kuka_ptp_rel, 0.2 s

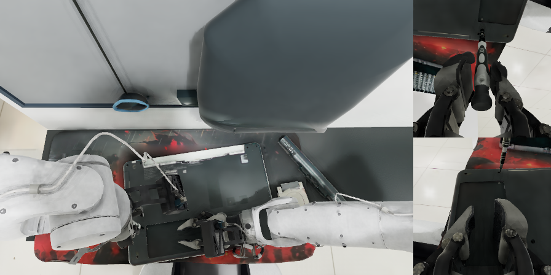R joints -30 -55 -30 -91 -54 -9 -32, 185 74 52, -12 98 -17, 99 13 1, 21. L joints -21 -42 33 -136 2 11 -66, 207 167 163, -7 1 -100, -95 -30 7, 16. Camera 187 9 760, 33 1 -94, 0 -100 -1

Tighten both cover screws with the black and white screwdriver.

R: PTP_REL {A1 -0.15, A2 -0.31, A3 0.03, A4 0.53, A5 0.01, A6 -0.06, A7 -0.22}
R: GRIP(21.1)
L: PTP_REL {A1 0.55, A2 -0.93, A3 0.09, A4 0.13, A5 0.49, A6 0.30, A7 0.30}
L: GRIP(0.0)
